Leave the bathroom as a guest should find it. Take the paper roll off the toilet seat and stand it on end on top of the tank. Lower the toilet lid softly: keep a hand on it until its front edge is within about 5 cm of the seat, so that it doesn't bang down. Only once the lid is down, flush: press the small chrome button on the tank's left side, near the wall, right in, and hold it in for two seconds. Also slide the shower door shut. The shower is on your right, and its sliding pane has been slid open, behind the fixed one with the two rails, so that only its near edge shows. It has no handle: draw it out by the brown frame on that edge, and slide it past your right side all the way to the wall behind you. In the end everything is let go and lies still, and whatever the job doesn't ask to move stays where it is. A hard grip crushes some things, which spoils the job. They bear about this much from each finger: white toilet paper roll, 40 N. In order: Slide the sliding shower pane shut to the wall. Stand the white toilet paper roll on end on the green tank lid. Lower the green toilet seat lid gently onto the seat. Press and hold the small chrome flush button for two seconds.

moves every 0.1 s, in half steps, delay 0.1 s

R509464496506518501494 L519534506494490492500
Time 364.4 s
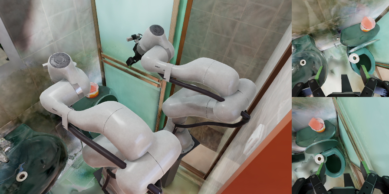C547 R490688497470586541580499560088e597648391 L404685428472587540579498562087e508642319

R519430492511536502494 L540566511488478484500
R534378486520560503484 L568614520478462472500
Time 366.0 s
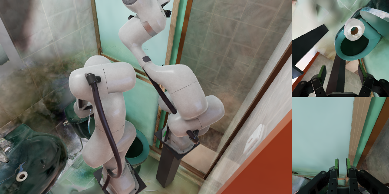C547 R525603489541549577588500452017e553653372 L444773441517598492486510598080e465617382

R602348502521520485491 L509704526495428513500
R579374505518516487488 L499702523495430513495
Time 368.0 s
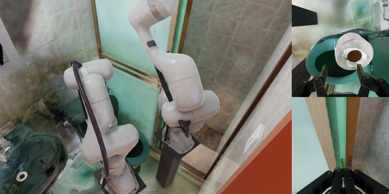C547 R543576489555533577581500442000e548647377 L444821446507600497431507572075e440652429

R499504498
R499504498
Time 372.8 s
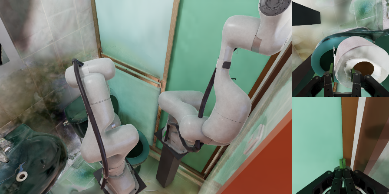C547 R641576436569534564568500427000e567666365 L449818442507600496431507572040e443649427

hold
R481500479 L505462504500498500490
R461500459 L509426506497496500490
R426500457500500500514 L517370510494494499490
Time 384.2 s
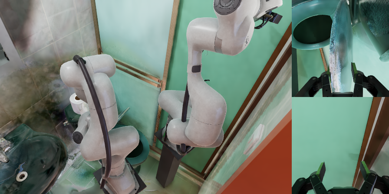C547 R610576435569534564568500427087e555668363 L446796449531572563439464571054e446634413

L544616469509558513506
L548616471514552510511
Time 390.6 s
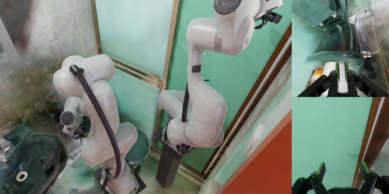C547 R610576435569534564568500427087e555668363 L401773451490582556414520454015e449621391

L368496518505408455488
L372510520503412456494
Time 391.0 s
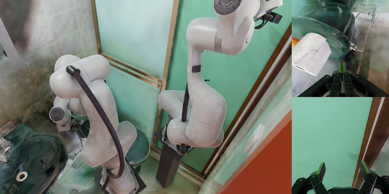C547 R610576435569534564568500427087e555668363 L381767455482580556450542424003e445622391

L453532506493466480500
L477528502492480489500
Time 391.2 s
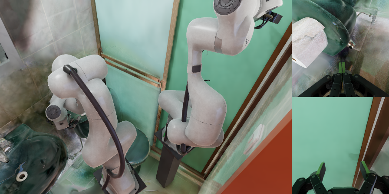C547 R610576435569534564568500427087e555668363 L375768456480581555464546419001e442624393

L492524496490490493500
L500520493489494495500
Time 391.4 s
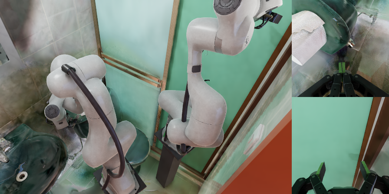C547 R610576435569534564568500427087e555668363 L373769457479581554468547418001e441625394

L500516493490496497500
L500516493490498497500
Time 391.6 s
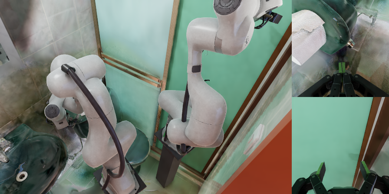C547 R610576435569534564568500427087e555668363 L373769457479582554469547417001e440625395

L499516496490498497500
L499514498493500497500
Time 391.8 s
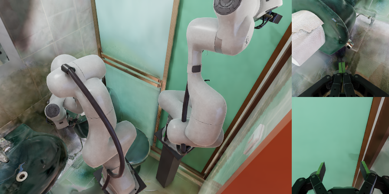C547 R610576435569534564568500427087e555668363 L373770456479583552470545416001e440625395

L499510498
L499506498
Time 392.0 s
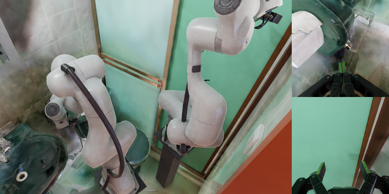C547 R610576435569534564568500427087e555668363 L373771456480584550471544415001e440626396

hold
hold
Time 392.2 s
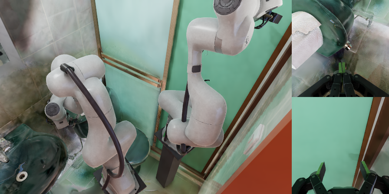C547 R610576435569534564568500427087e555668363 L373772456480584550471544415001e439626397

L500494500
L503494500
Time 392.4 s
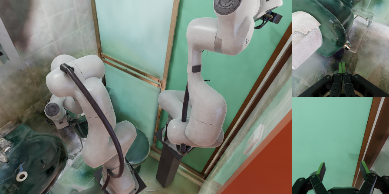C547 R610576435569534564568500427087e555668363 L373772456480584550470543415001e439626397

L503496500
L503496500
L503496500
L503496500
L503496500
L488516501501490492500
L473538504502480482500
L459560505502474472500
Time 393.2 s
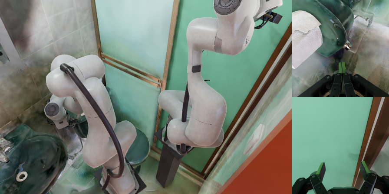C547 R610576435569534564568500427087e555668363 L373772456481585550473544414001e439627397

L447584508502470464500
L445600512502468462500
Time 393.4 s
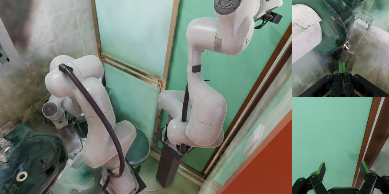C547 R610576435569534564568500427087e555668363 L370774456483586549482546413001e437628398

L446608514503466459500
L454614518502476472500
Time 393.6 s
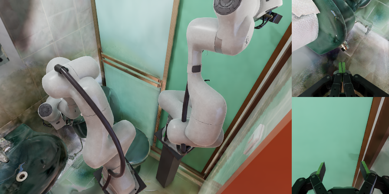C547 R610576435569534564568500427087e555668363 L366780456487587548494547412001e432632400

L459616522502486482500
L466602522501496492500
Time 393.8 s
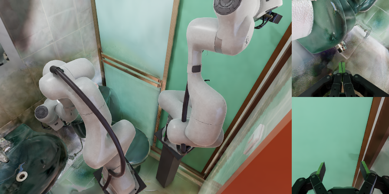C547 R610576435569534564568500427087e555668363 L363787456490588547504547412001e426637403

L472596522
L475586523
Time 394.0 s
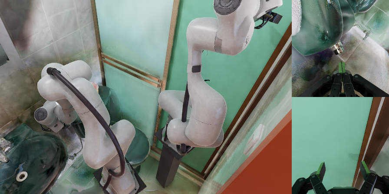C547 R610576435569534564568500427087e555668363 L361794457492588546505547412001e422642406

L481566518
L486544515
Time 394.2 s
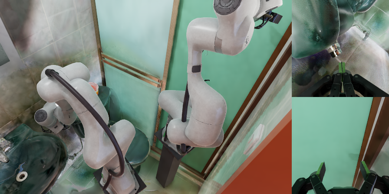C547 R610576435569534564568500427087e555668363 L360799458492589545506546411001e419647408

L491526511
L497514510506500501500
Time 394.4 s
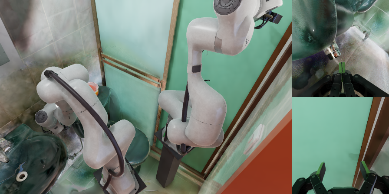C547 R610576435569534564568500427087e555668363 L359802459493589545507546411001e418649410

L503508510506500501500
L509510513
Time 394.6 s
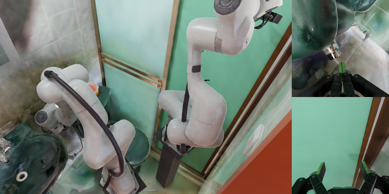C547 R610576435569534564568500427087e555668363 L359802460493589545507546411001e418650410

L516510516
L520512518
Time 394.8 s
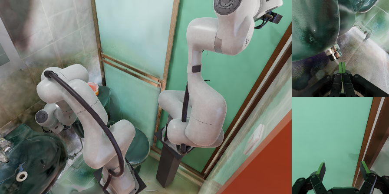C547 R610576435569534564568500427087e555668363 L359802461493589546507546412001e418650410

L523512518
L519512513
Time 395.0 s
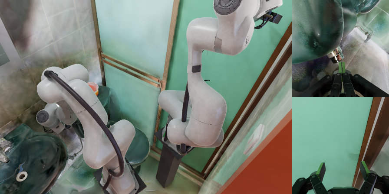C547 R610576435569534564568500427087e555668363 L361802462493588547508547412001e418650410

L517512510
L521514512
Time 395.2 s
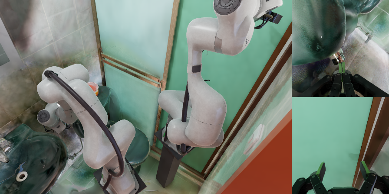C547 R610576435569534564568500427087e555668363 L361802463493588547508547412001e418650410

L526514516
L531514520
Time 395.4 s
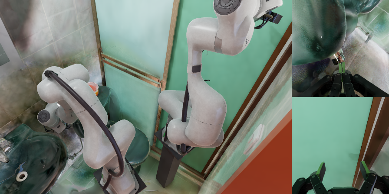C547 R610576435569534564568500427087e555668363 L361802463492588547508547412001e418650410

L536514523
L535514525
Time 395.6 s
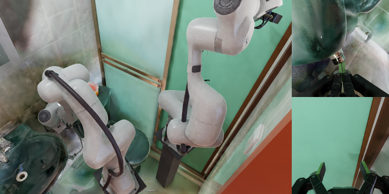C547 R610576435569534564568500427087e555668363 L361802463491588546508547412001e418650411

L535514525
L533514523
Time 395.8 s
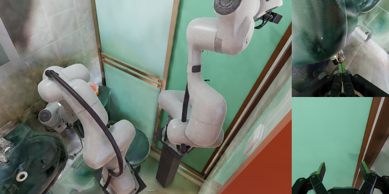C547 R610576435569534564568500427087e555668363 L362802463491588546508547412001e419650411

L532514521
L532514521
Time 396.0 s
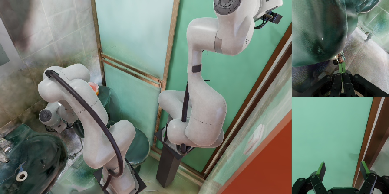C547 R610576435569534564568500427087e555668363 L362802463491588546508547412001e419650411

L528514519
L522514514
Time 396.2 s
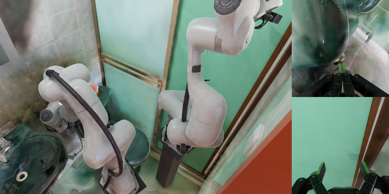C547 R610576435569534564568500427087e555668363 L363803464491588547507547412001e419650411

L516512508
L516512508
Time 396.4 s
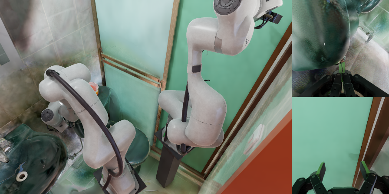C547 R610576435569534564568500427087e555668363 L364803464490588546507547412000e419650412

L516512508
L516512508
